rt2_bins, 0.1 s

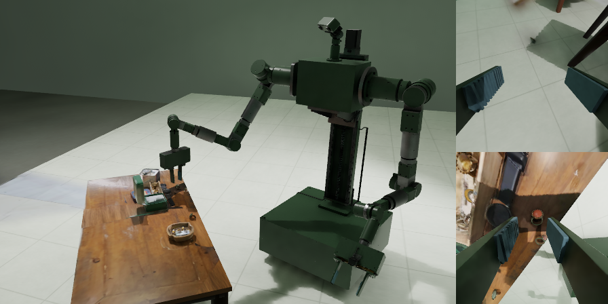R 532 -567 58, 0 -1 -100, -100 9 -1, 38. L 642 387 -26, 74 -1 -67, 0 -100 3, 86. Base. Head -44 46. Camera 1756 808 866, -72 -61 -34, -65 76 0

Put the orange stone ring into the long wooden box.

0 129 128 126 127 128 128 142 128 128 128 128 128 128 0 128 128 128 128 128
